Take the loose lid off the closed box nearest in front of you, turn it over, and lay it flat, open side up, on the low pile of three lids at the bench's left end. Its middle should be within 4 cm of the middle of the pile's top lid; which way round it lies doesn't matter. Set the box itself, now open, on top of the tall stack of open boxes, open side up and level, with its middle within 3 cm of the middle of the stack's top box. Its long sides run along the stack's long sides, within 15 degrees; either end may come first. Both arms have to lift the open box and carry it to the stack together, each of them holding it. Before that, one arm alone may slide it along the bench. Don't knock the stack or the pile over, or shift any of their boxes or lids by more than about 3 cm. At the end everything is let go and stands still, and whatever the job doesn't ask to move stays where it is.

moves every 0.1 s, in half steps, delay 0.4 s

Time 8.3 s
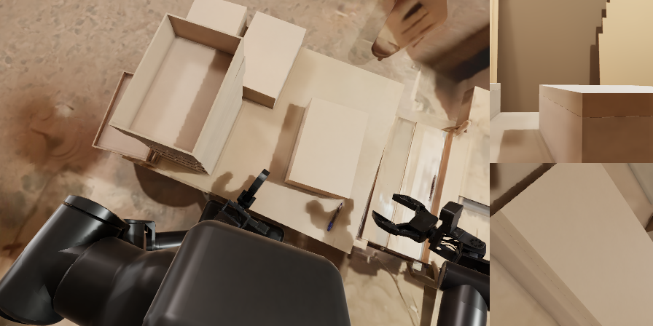C579 R610701259448565555582520554103e592627163 L521710290560500580500600500104e422654226

R505530517508476487500e519498570
R513522508508478485500e516494564
R519514503506482485500e514492552
R518508501504486487500e510492541
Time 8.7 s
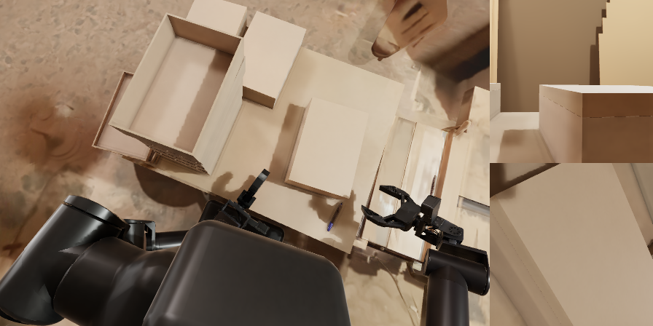C579 R607711264442562552573511568103e596629176 L521710290560500580500600500104e422654226

R514502502503492491500e506494527
R508500501e504498512
hold
hold
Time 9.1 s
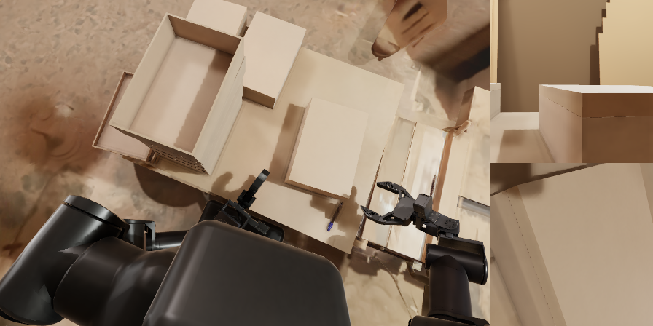C579 R610714265441566547562500578103e598628186 L521710290560500580500600500104e422654226

hold
hold
R492508503500500500460
R483516505500500500460 L500498498
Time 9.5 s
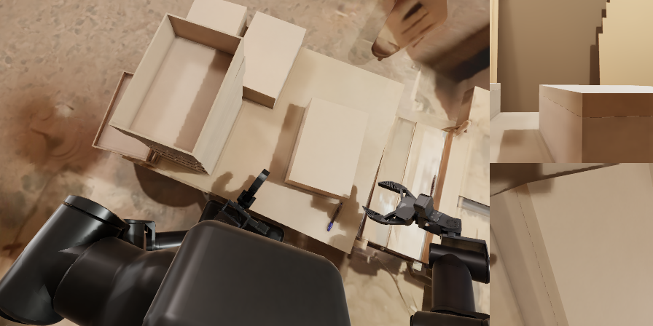C579 R610714265442567546562499579103e599627188 L521710290560500580500600500104e422654226

R475520506500500502460 L500496498
R474522502498500502460 L498496498
R476522502498500500460 L497498496
R476520502500500500460 L497500496
R474522502500498502460 L497502496
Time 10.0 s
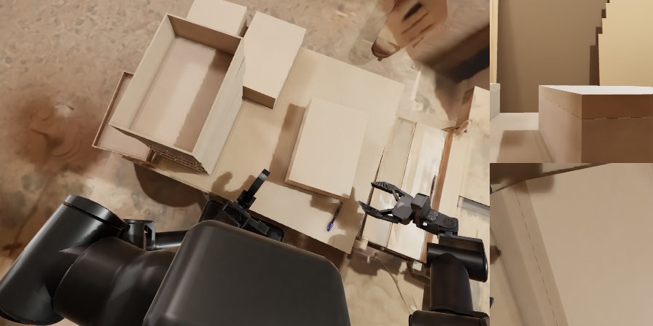C579 R608716266442567547562499579066e598628188 L521709290560500580500600500104e422653226

R472522502500498502473
R475520506500500500488 Le500502512
R478518503 Le500502512
R471514498 L504496501
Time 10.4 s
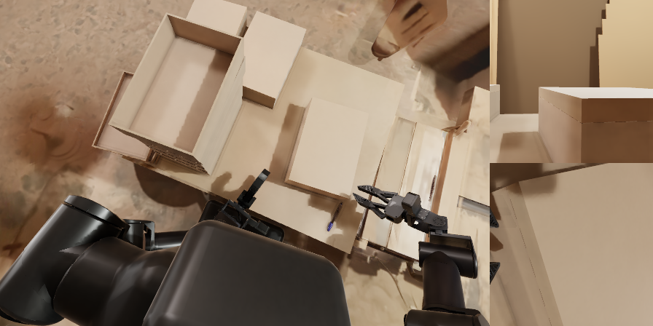C579 R604720266442567547562499579013e597630188 L521709289560500580500600500104e421653226

R467506497
R465502493
R470502492
R471502494
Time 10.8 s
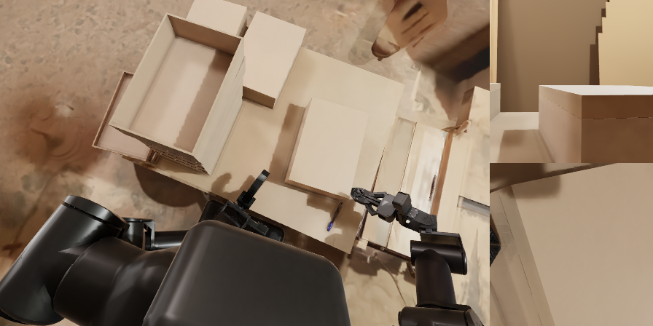C579 R600724267442567547562499578000e596631187 L521709289560500580500600500104e421653227

R469502497
R461502496
R471502494
R471502496
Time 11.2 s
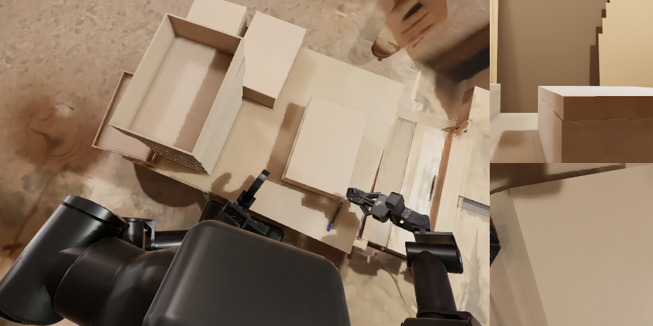C579 R596724267443567547562499578000e596630183 L521709289560500580500600500104e421654227

R469502497 Le500502512
R461500498 Le500502514
R471502496 L502496500
R491494491
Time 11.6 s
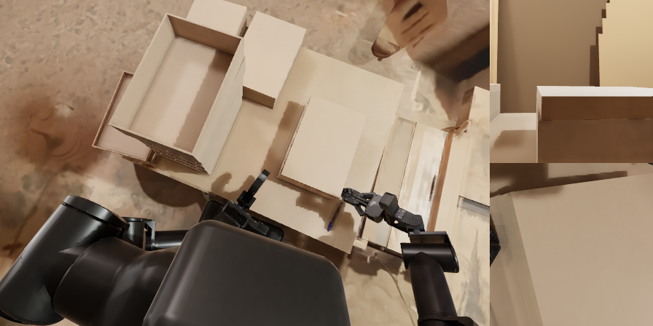C579 R591724267443567547562499578000e596629180 L521709289560500580500600500104e421654228

R506488489
R509490493
R504488497503498504500
R498482498503498508500
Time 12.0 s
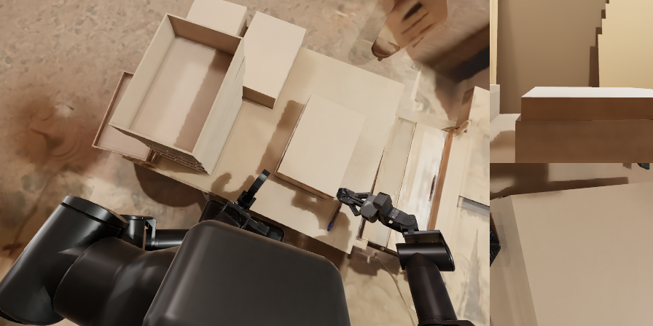C579 R587723266442567547562499578000e596629178 L521709289560500580500600500104e421654229

R502482502503500506500
R500482502505498505500
R500484500505498505500
R500488502503500506500
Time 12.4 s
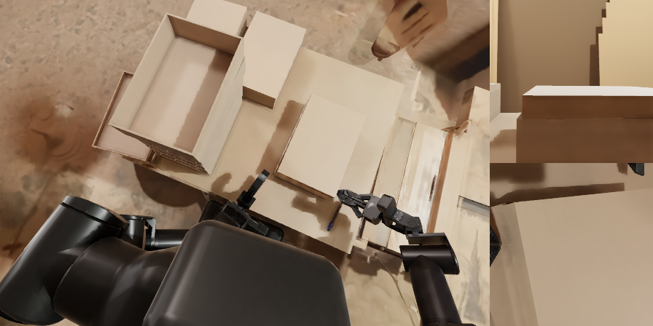C579 R588720265439564547561500579000e597628177 L521709289560500580500600500104e421654229

R500490502
R500490502503498504500 Le502502512
R500488500 Le502502514
R500490502505500503500 L504498501
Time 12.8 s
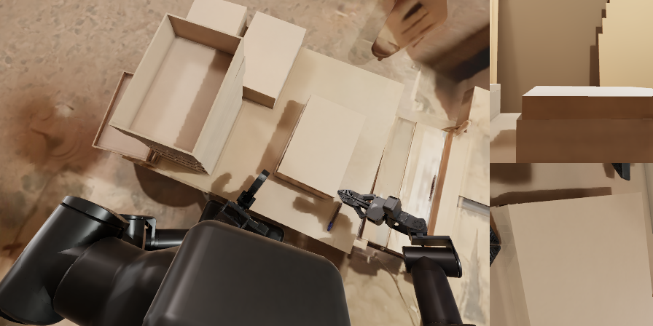C579 R588717265437561548560500580000e597628177 L521709289560500580500600500104e421654230

R500490500
R498494498
R498492500503498504500
R500492500
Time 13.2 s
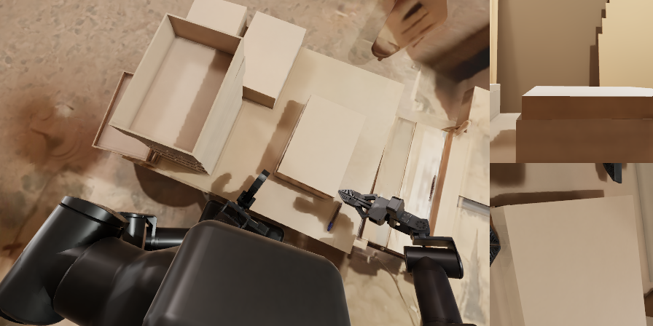C579 R588715265435558549560499580000e597628178 L521709289560500580500600500104e421654231

R500494502
R500490502503500504500
R500492500
R500494500503500504500
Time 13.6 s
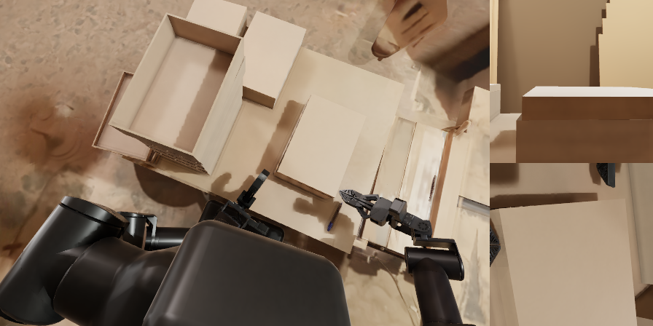C579 R588714265434557549559499581000e597628178 L521709289560500580500600500104e421654231

R498492502
R498492502
R498492502500500502500
hold
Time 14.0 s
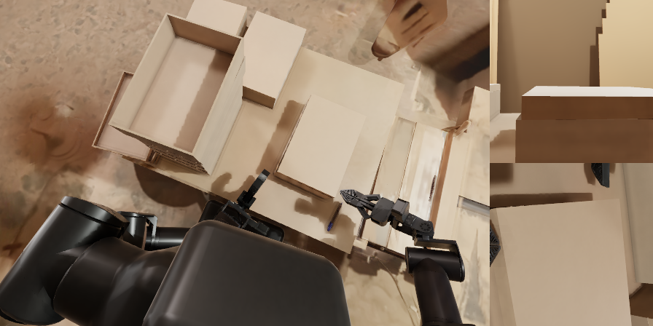C579 R588712265433555550559499581000e597628178 L521709289560500580500600500104e421654231

hold
hold
hold
R494502503 L503508508500500500460
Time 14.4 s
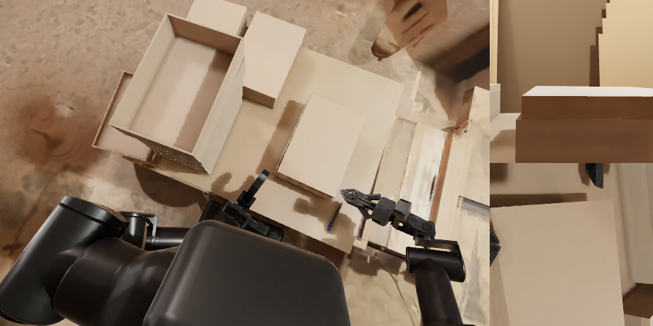C579 R588711265432554550559500581000e597628178 L521709289560500580500600500104e421654231

R490502504 L508516515500500500460
R490502504 L511512517502500500460
R490502504 L511510517502498500473
R488504504 L511514517500498500489
R488504502 L513512516
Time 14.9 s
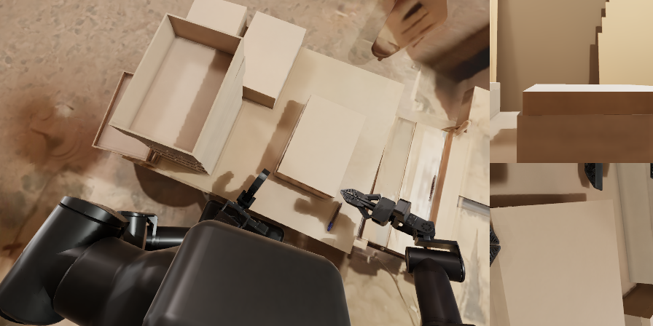C579 R587711266432554550559500581000e597628178 L521711290560501580499600500085e422654232

R484504500 L511504517
R480502501 L510500515
R477504497 L510498513
R477504495 L510498511
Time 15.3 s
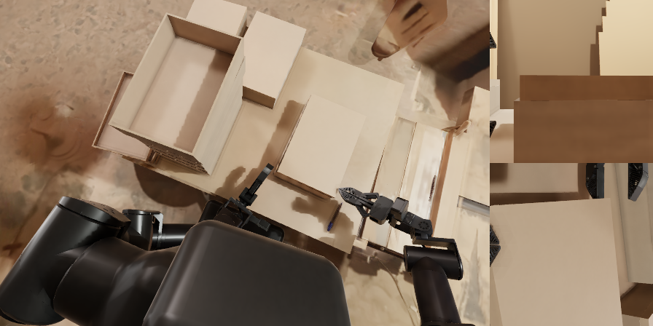C579 R586711267432554550559500581000e596628177 L523714293560500580499600500058e426655233

R481506495 L510498511e507500517
R483506493 L509500509e507500519
R483508493 L511496508
R483508493 L505498507
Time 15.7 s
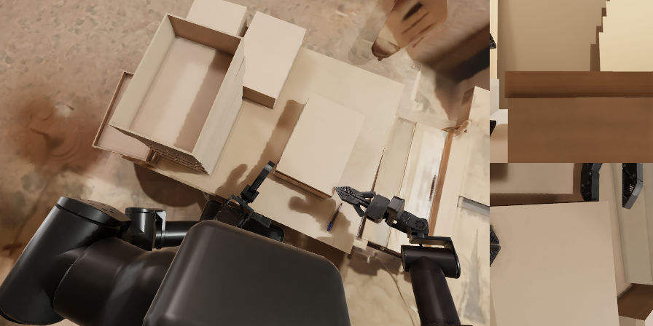C579 R583710268432553551560499580000e597628176 L524714295560500580499600501058e428655234

R483508493 L505498505
R485508492 L507500505
R487508492 L507500505
R487508494 L507500503
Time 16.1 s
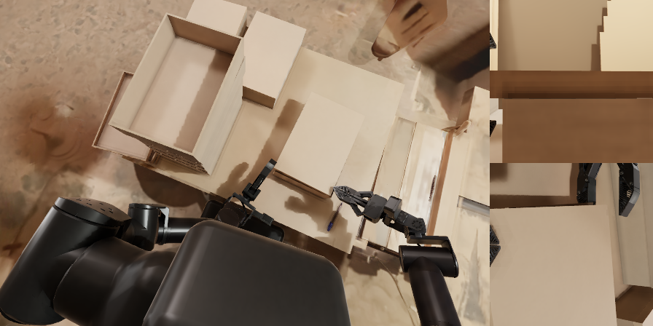C579 R581710268432553551559499580000e597628175 L526714297560500580499600501058e429655237

R487508494 L507498503
R485508492 L507498503
R485508492 L507498505
R487508494 L509500505
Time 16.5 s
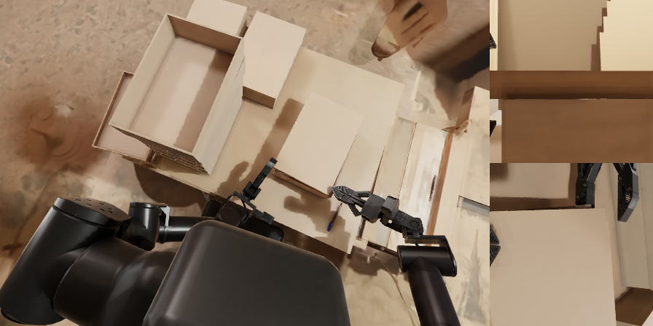C579 R579710268432553551559499580000e597627174 L526714298560500580499600501058e429655237

R489506494 L507500505
R487506494 L507498505e504500514
R487506494 L507498505e504500515
R491506495 L509494503
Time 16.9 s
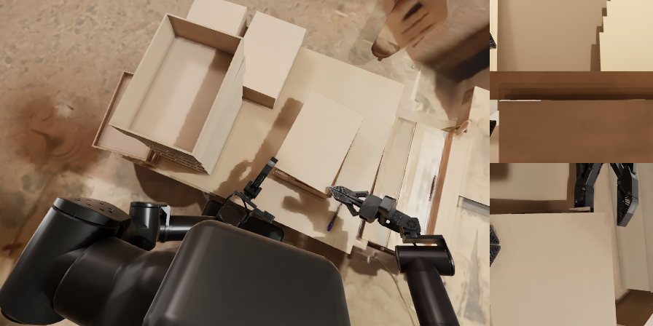C579 R577711268432553551559499580000e597627174 L527714299560500580499600501058e430655238

R493506495 L504496501
R495504495
R495504495
R495504495
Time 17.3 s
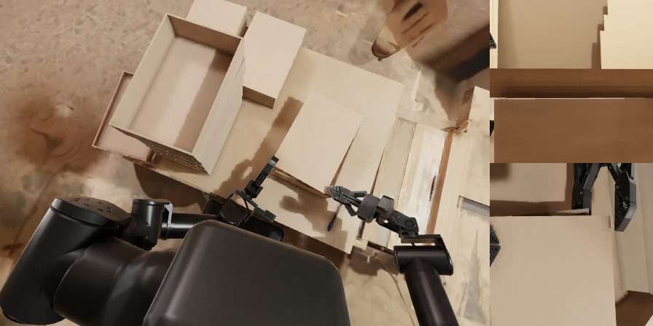C579 R576711268432553551559499580000e597627174 L528714300560500580499600500058e431655240

R495504497
R497504496
R498502498
R500502498
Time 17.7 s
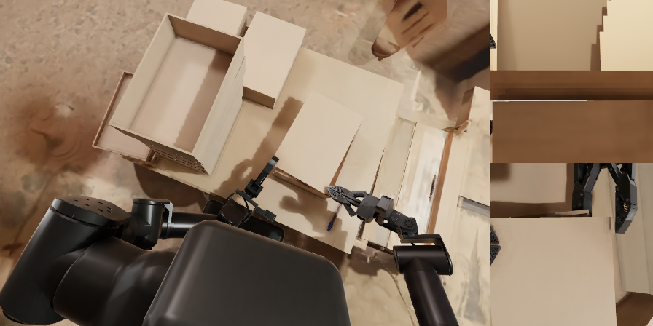C579 R576711268432554550559499581000e597627173 L528714300560500580499600500058e431655240

R500502498
R505498495 L498500502500500500460
R513496494 L499500504500500500460
R519490491 L499498504500500500460
R521484495 L498498502500500500470
R516486498 L498498502500500500480
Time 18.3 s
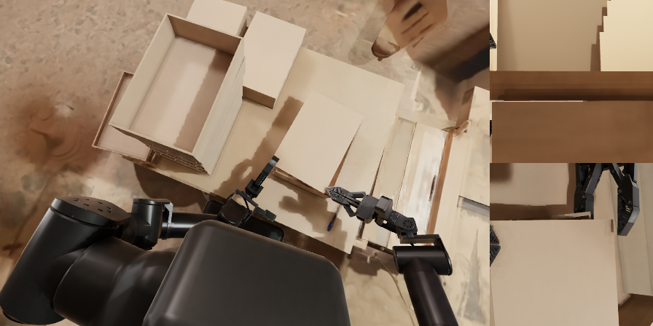C579 R575711267432554550559500581000e597627173 L528714300560500580499600500040e431655240

R508484501 L498488500500500500480
R508478501 L498476500500500500480
R510476500 L500468500
R510476500 L502464498
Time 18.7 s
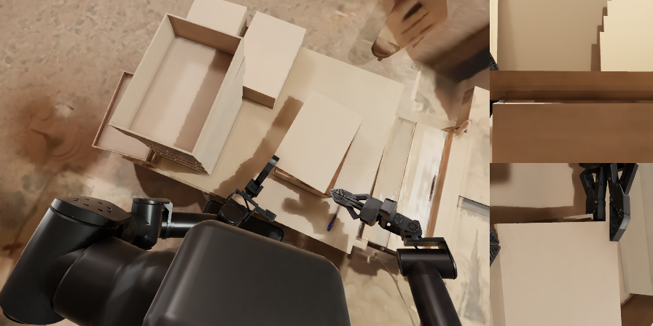C579 R578710265432554549559500581000e598625172 L528714300560500580499600500021e430655240

R510476500 L502464498
R510480500 L502472498
R507488503 L502484498
R505494503 L502492498e498498510
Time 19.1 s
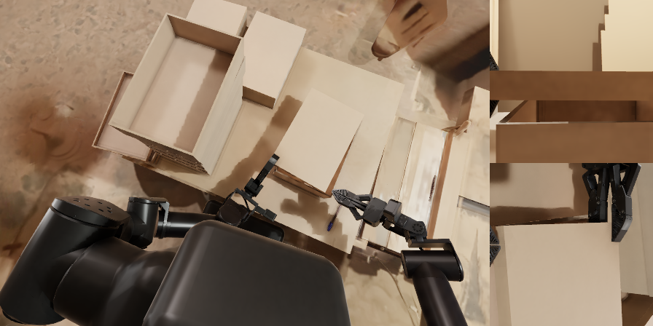C579 R579706265432554549559500581000e599623171 L528708301559501581499600500021e427655241

R505494503 L502494498e500498510
R505494503 L504490501
R505494505 L503490504
R505496505 L502492502
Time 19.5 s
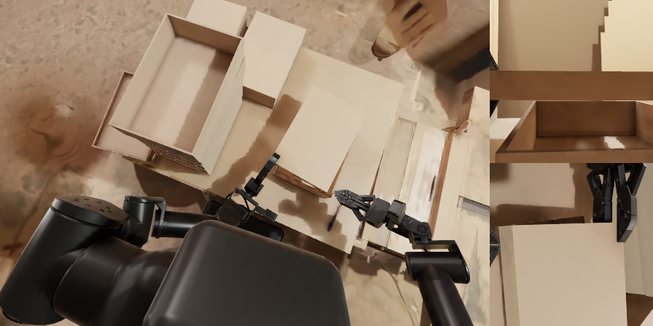C579 R579705264432554549559500581000e600621170 L527707300559502581499600499021e425654242

R505496503 L502494502
R503498504 L500496502
hold
hold
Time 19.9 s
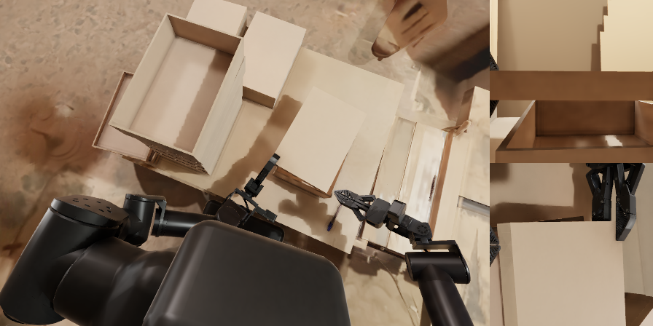C579 R579704264432554549559500581000e600621170 L528706300560501580499600500021e425654242

hold
hold
hold
hold
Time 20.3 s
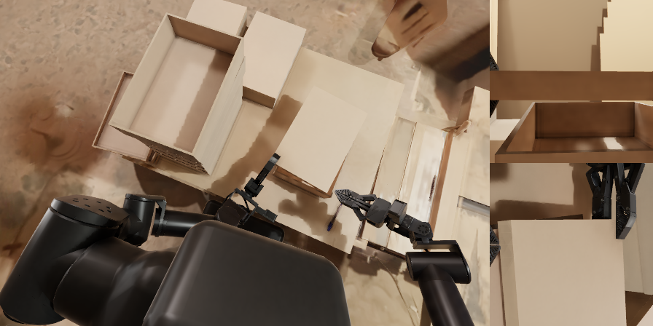C579 R580704265432554550559500581000e600621170 L528705300560500580500600500021e425654243

L505490503499500496490e498500502
L514464510498500484490e499500504
L525426520495498470490e497498507
L531386532495496456490e495498509
L531344540497496444490e494498511
L520306550498496434490e492496513
L498272555500496423490e490496514
L468246556505496414490e488496516
